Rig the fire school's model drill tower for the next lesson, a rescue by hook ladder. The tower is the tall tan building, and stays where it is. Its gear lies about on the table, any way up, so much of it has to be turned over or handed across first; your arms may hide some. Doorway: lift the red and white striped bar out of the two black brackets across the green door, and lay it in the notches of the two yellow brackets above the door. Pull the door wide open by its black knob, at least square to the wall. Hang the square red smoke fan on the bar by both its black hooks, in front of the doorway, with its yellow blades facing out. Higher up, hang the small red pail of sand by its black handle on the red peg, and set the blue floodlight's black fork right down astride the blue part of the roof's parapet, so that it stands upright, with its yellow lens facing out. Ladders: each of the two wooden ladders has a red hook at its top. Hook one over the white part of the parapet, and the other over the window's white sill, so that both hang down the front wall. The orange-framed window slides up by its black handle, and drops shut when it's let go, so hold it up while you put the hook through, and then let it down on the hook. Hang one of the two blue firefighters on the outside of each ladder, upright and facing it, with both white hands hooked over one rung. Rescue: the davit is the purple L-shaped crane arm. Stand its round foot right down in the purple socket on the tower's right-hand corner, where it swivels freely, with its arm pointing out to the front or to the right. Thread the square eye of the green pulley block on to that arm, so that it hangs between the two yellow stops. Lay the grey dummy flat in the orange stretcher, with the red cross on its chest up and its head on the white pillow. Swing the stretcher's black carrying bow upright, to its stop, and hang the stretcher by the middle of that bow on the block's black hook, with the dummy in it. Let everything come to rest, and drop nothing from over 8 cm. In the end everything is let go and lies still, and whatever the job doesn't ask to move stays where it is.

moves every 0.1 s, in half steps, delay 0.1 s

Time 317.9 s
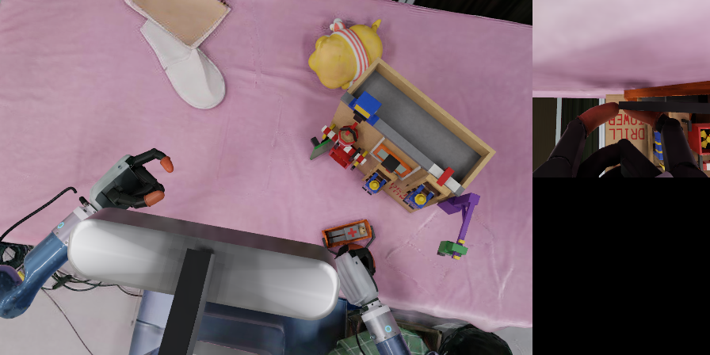C579 R554777260555550567423501564004e584697192 L456704285590458490524530593037e369662239

R500488502471500495500
R500486500469500496500
R500486502468500494500
R498486502466502494500
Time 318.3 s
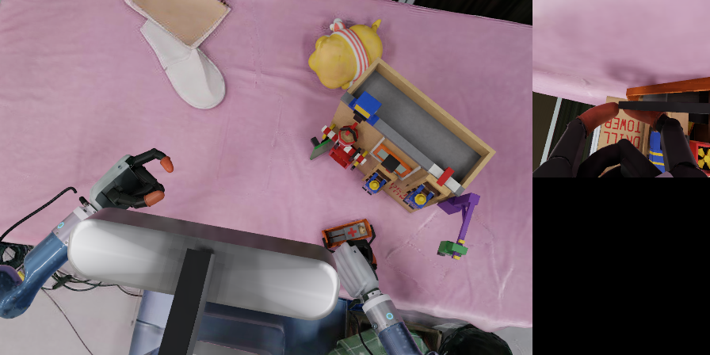C579 R554775260558558557423515562004e590686197 L456704285590458490524530593037e369662239

R499486504466502494500
R498486502468500494500
R496486503468500494500
R497486505468500494500
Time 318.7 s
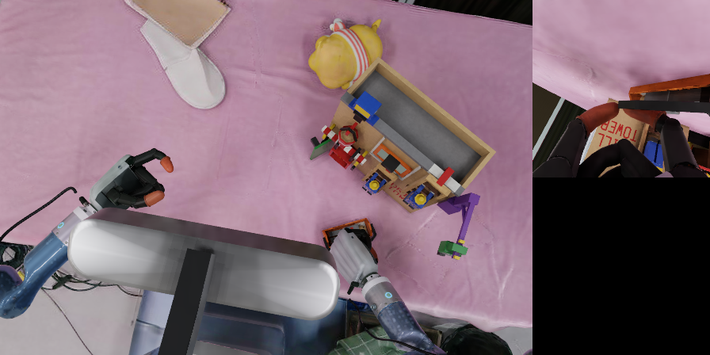C579 R554773261562567540425535556004e591670208 L456704285590458490524530593037e369662239

R495486505468500494500
R495486507468500494500
R495488507468498494500
R495488507470498493500
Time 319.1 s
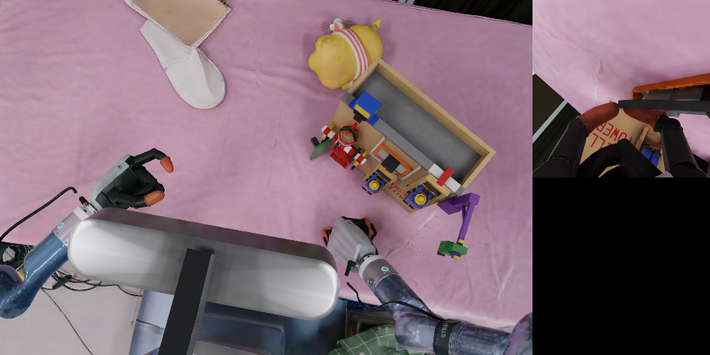C579 R554771263566572524428551547004e585657221 L456704285590458490524530593037e369662239

R495488507470498493500
R495488507468498494500
R494490509468498492500
R494492509468500492500
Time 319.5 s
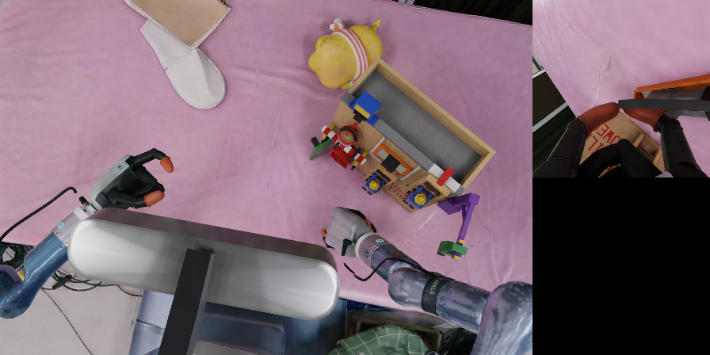C579 R553769264569572508430563534004e574647232 L456704285590458490524530593037e369662239

R494492509470498493500
R494494509470498493500
R494496503481498495500
R492498503483498497500
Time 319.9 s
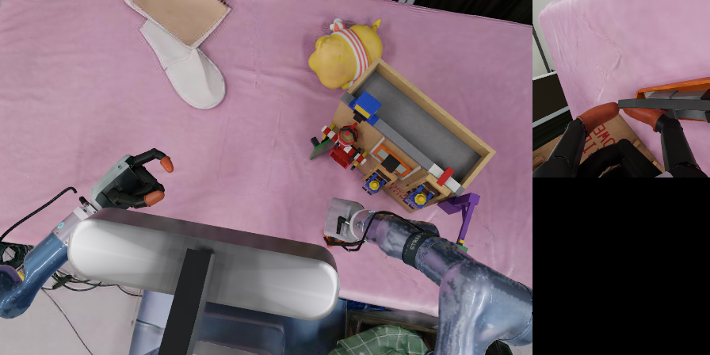C579 R553767266573568494434572520004e563644239 L456704285590458490524530593037e369662239

R494498501475500496500
R491498508477500494500
R493498505479500496500
R492500501483498497500
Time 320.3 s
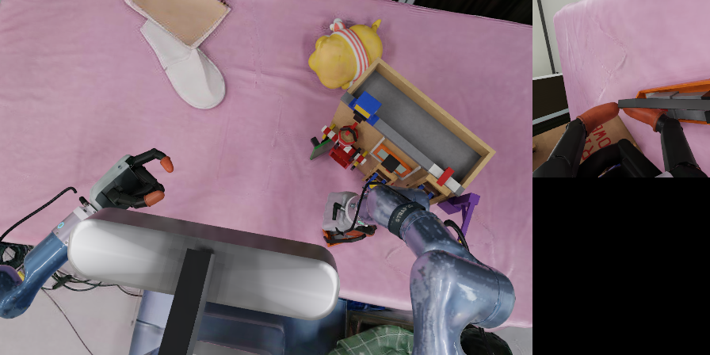C579 R553766268575564484437577509004e556648243 L456704285590458490524530593037e369662239

R492500501487500498500
R491502498492500499500
R495502497
R495502495
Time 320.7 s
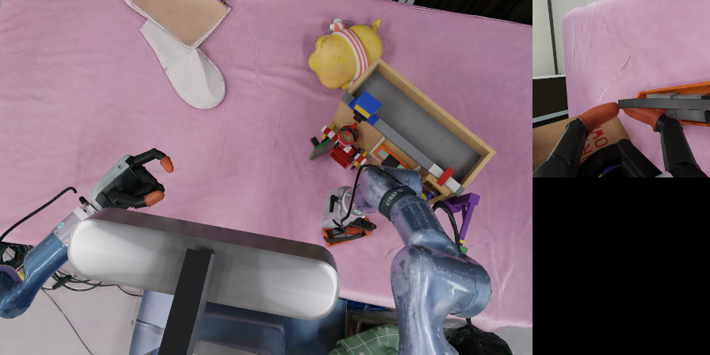C579 R552766269576561480438578503004e553652245 L456704285590458490524530593037e369662239

R495502495
R495502495
R495502495
R495502497
R495502497
R495502495500500502520
R495502495500500502520
R497500496498500502511
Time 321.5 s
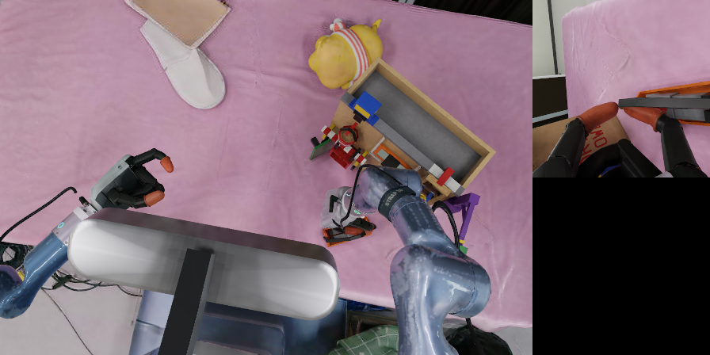C579 R552767268576561480438578503009e553652245 L456704285590458490524530593037e369662239

hold
hold
R497502496
hold
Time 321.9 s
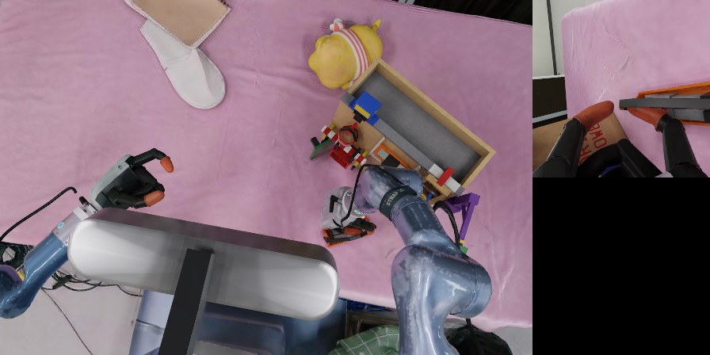C579 R552766268576562479437578503014e553652245 L456704285590458490524530593037e369662239

R484488503
R469476508
R462468513502498500500
R464466515504496499500
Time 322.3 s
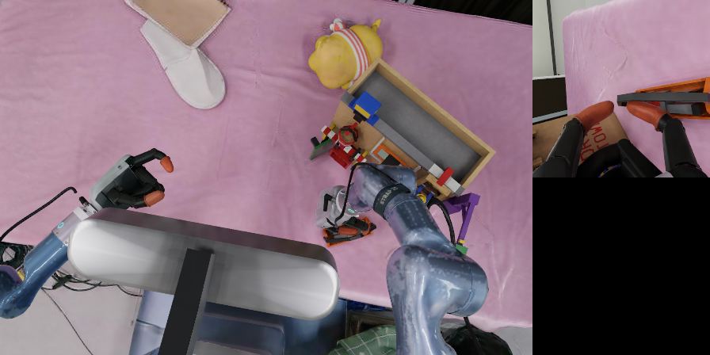C579 R548764269576562479437578503014e551650245 L456704285590458490524530593037e369662239

R477466517508490499500
R487466517512486500500
R493462518518480499500
R495456519522476498500
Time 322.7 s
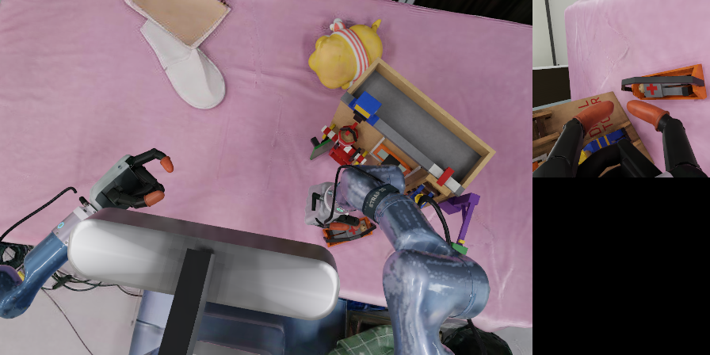C579 R543757271577563489437578503014e549643244 L456704285590458490524530593037e369662239

R499454518524472498500
R505454517526470499500
R508458513526470499500
R510462510526470499500
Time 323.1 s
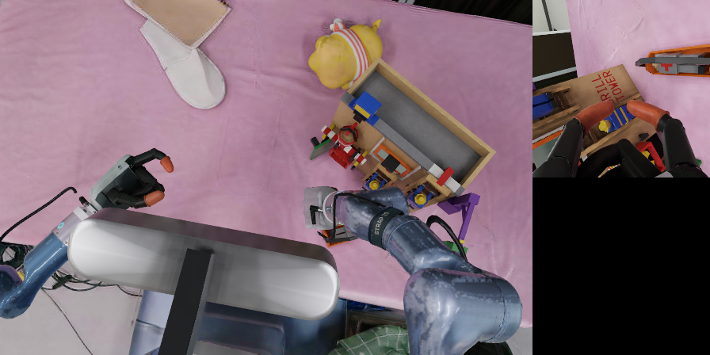C579 R543749274577562516437578503014e551631239 L456704285590458490524530593037e369662239

R511468506526470499500
R514474501526472499500
R515480495524472498500
R515482493524472498500
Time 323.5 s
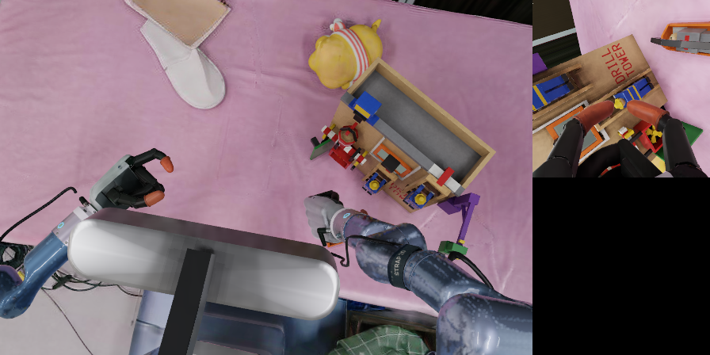C579 R545744275571556544437578503015e556624233 L456704285590458490524530593037e369662239

R515488491526470499500
R514492489526472499500
R515496483524472500500
R513500483524472500500e550522483
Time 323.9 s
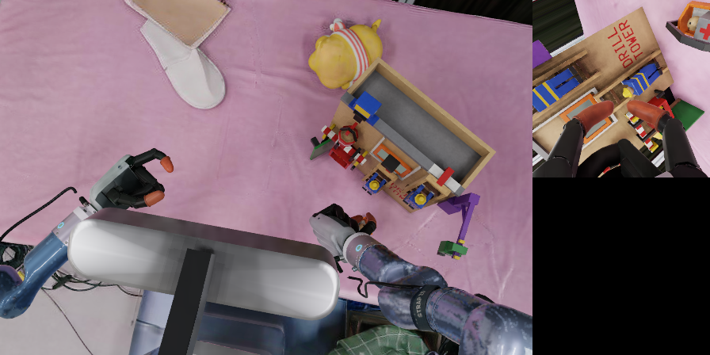C579 R547742274561546565437578504015e561622229 L456704285590458490524530593037e369662239

R516506479522474500500
R516510477523474502500
R516516475524472500500
R515522471522472500500
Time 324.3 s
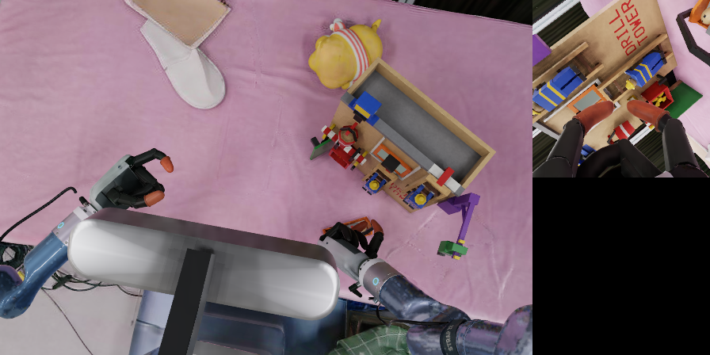C579 R549742271541529586437578504015e573630225 L456704285590458490524530593037e369662239

R513528469522472500500
R515528471524472500500
R512534467522474500500
R513536469522472500500
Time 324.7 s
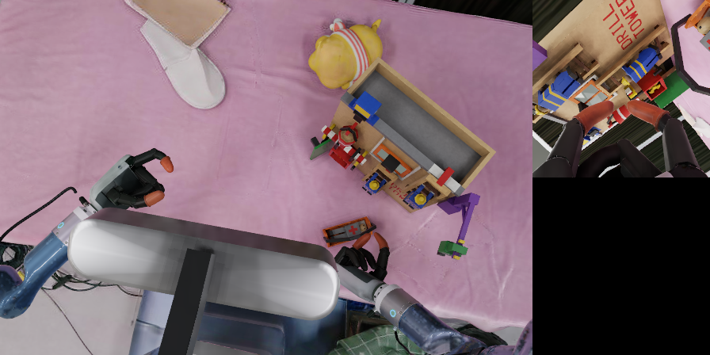C579 R551747265522513597437577504015e583644221 L456704285590458490524530593037e369662239

R511542470522472500500
R509542472522474498500
R505546473520474498500
R504548477520474498500
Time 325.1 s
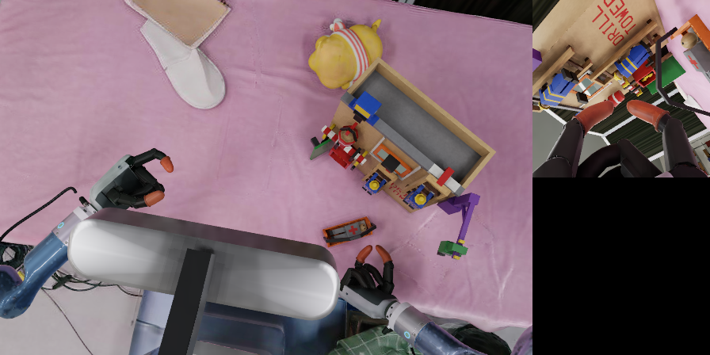C579 R553755260502496600436577504015e589659216 L456704285590458490524530593037e369662239

R501532486512484500500
R497528496510486500500
R496528503512484500500
R498530500512486498500
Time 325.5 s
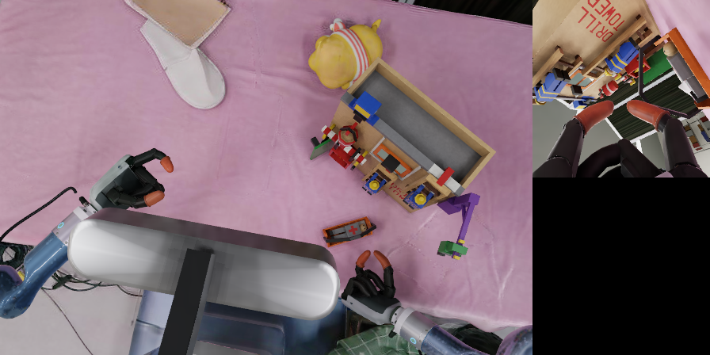C579 R554761258490486598436577504015e589671213 L456704285590458490524530593037e369662239

R497522505506492499500
R496514511
R496508513
R498508511
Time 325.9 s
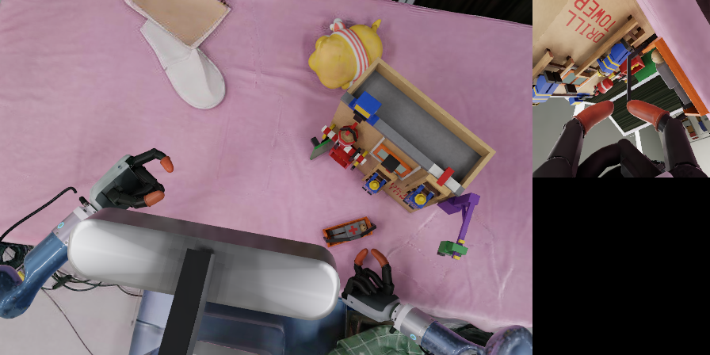C579 R553765259485482597436577504015e588677213 L456704285590458490524530593037e369662239

R500508510
R498508511
R498506513
R499506508
